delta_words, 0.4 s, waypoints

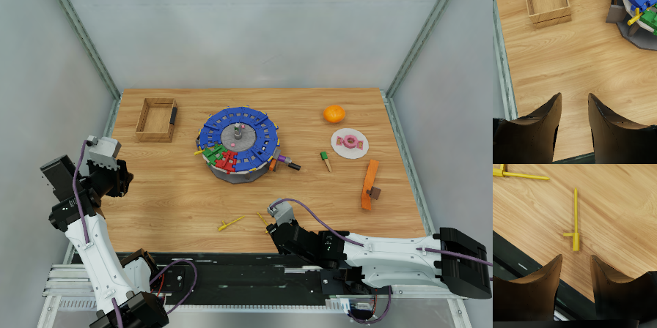R 82 890 267, -44 67 59, 80 0 60, 36. L -353 716 387, 20 52 83, 96 5 -26, 33. Camera 941, -2 86 50, 100 2 0

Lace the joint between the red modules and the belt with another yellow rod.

R right 1 down 2 tipaway 0 open 1 L left 1 near 4 tipnear 2 tipright 2 open 1
